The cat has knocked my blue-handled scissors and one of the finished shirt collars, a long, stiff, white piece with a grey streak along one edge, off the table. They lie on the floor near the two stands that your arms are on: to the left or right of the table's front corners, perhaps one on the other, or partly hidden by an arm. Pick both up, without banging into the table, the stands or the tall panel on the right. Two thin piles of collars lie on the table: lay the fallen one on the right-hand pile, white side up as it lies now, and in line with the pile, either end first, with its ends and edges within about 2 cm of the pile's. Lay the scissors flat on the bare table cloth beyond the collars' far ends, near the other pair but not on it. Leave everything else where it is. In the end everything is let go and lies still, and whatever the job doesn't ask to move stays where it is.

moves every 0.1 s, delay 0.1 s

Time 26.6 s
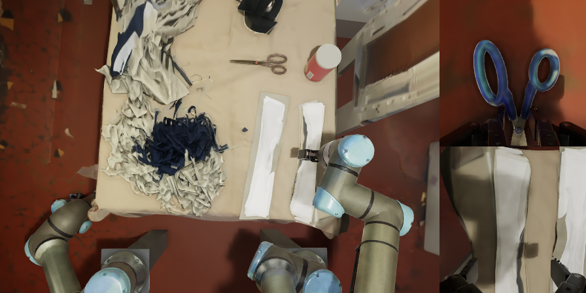C585 R582789264500600500401500515088 L320999218500600500515500599027

L500500500500500500480
L500500500500500500480
L500500500500500500480
L500493500
L500485500
L499464501
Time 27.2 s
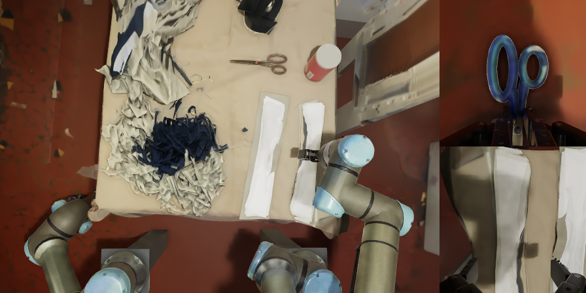C585 R582789264500600500401500515088 L321999218500600500516500599020

L498448502
L498460501
L498482502
hold
hold
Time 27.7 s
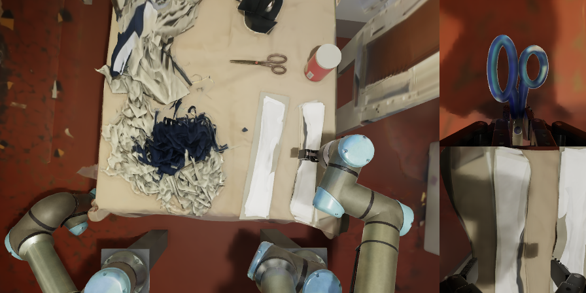C585 R582789264500600500401500515088 L320999218500600500516500599020

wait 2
L500487500
L500474500
L499452500
L497440502
L498432501
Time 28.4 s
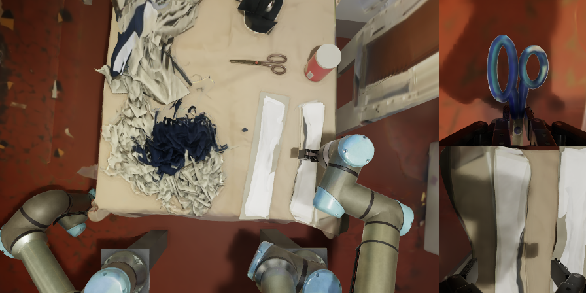C585 R582789264500600500401500515088 L321993218500600500516500599020

L498433501
L499434501
L498433501
L498433501
L498433501
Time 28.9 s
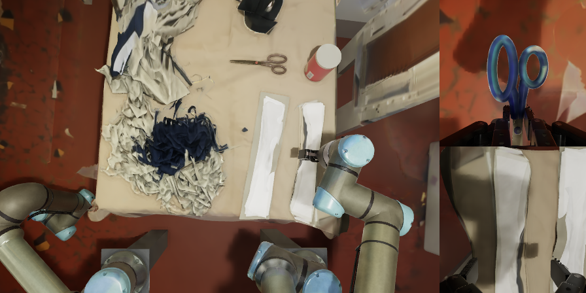C585 R582789264500600500401500515088 L321963218500600500516500599020

L499433500
L498433501
L498433501
L498433500
L499433500
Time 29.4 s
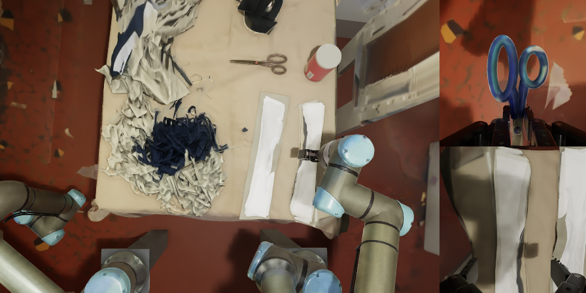C585 R582789264500600500401500515088 L321933218500600500516500599020

L498433500
L499434500
L499433500
L499433500
L498433501
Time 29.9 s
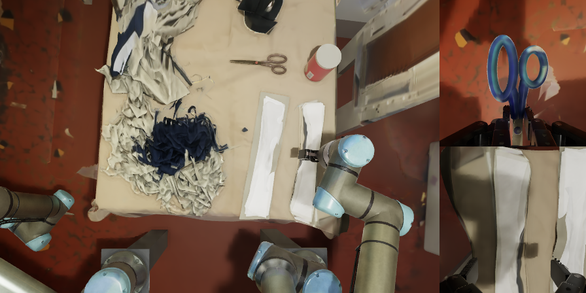C585 R582789264500600500401500515088 L321903218500600500516500599020

L499434500
L499433500
L499433500
L499433500
L502433501
